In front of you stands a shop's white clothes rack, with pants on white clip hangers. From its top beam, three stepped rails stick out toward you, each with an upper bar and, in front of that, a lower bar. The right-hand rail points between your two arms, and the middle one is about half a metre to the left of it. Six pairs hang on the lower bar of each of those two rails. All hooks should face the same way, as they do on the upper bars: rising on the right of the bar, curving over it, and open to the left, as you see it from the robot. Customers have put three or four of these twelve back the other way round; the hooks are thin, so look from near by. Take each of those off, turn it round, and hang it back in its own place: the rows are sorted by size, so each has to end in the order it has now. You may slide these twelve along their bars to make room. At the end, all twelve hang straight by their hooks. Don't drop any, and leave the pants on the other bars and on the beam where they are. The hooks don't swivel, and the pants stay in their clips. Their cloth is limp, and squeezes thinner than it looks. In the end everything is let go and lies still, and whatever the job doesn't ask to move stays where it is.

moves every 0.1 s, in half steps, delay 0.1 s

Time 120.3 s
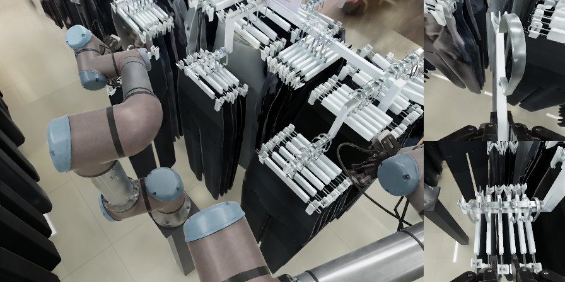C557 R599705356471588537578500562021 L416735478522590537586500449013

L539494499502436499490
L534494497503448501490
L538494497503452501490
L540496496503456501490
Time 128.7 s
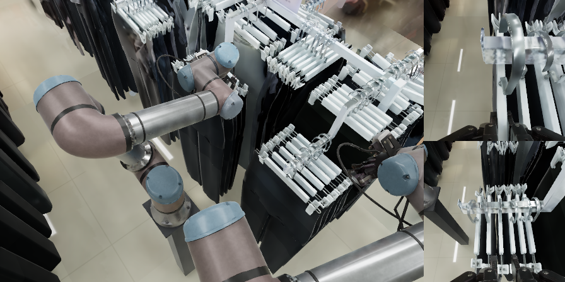C557 R599705356471588537578500562021 L490740464473590535579500561013

L495500508
L497500507
L499500506
hold
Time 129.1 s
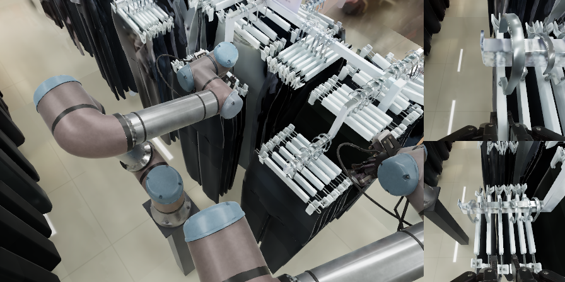C557 R599705356471588537578500562021 L489740465473590535579500561013

hold
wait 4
L496502505
L491506513
L490512514
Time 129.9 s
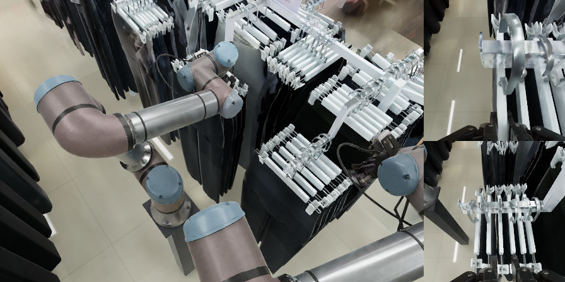C557 R599705356471588537578500562021 L489740466473590535579500561013

L490518514
L492520510
L492524505
L493524504
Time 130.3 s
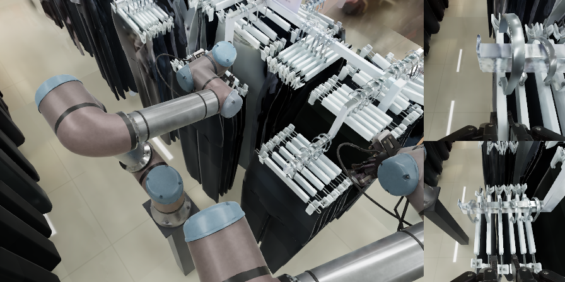C557 R599705356471588537578500562021 L488741468473590535579500561013

L493524504
L492524505
L493522507
L493520507
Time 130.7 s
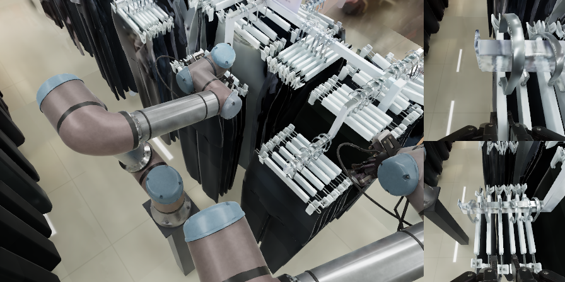C557 R599705356471588537578500562021 L488744468473590535579500561013

L493518507
L492518505
L493516504
L493516504
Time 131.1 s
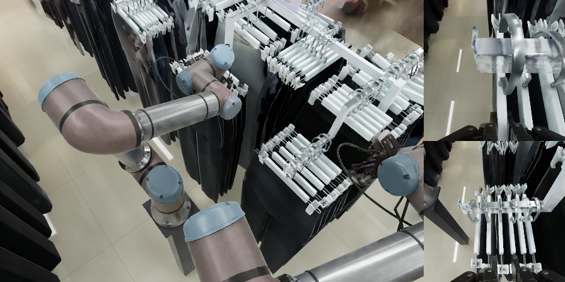C557 R599705356471588537578500562021 L487746470473590535579500561013

L495514503
L495514503
L495512503
L494512502
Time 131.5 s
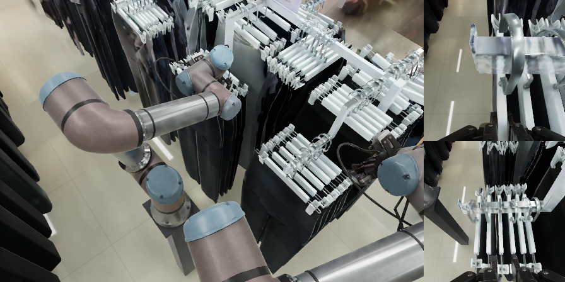C557 R599705356471588537578500562021 L486747470473589535579500561013

L494510502
L496510500
L497510499
L499510498
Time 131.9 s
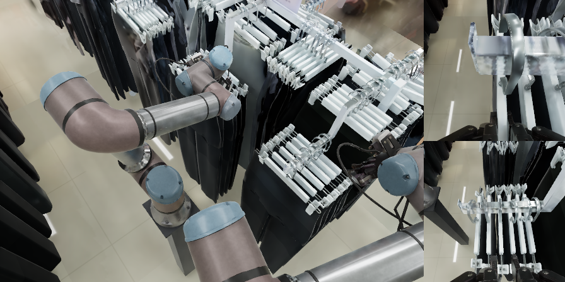C557 R599705356471588537578500562021 L486748471473589535579500561013

L499510498
L499510498
L499510498
L499512498
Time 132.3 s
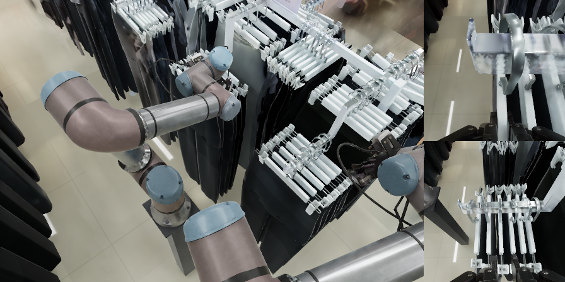C557 R599705356471588537578500562021 L486749471473589535579500561013

L499512498
L499512498
L498508497
L498506497
